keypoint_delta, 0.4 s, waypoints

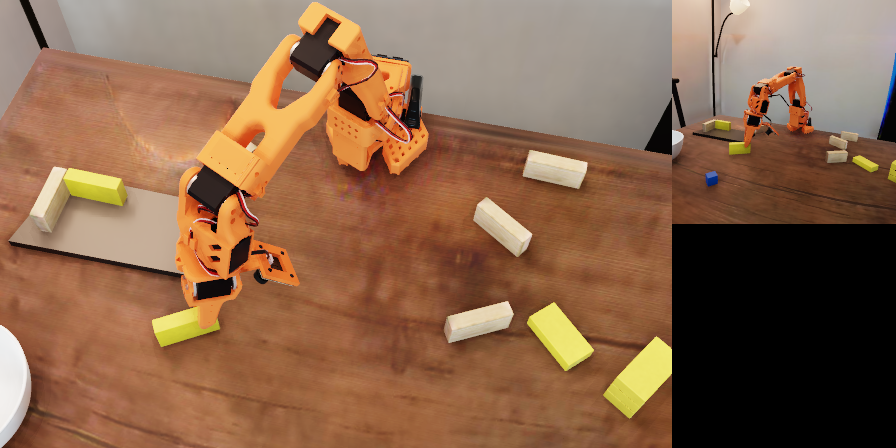R -121 668 323, -17 97 -18, -33 11 94, 14. Camera 700, 0 84 54, 100 0 0

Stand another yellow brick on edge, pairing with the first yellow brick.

R498483499499505519509501492
